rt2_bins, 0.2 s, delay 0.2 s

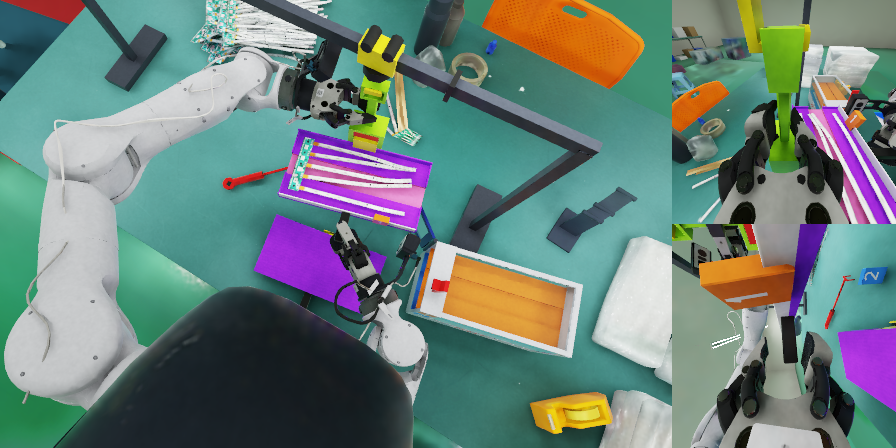R 354 75 218, 55 83 -5, -5 -3 -100, 49. L 556 131 323, 27 -96 0, -96 -27 1, 15. Camera 198 -7 982, 20 12 -97, 52 -85 0

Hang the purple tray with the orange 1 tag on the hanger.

0 126 121 128 128 128 128 150 128 128 128 128 128 128 255
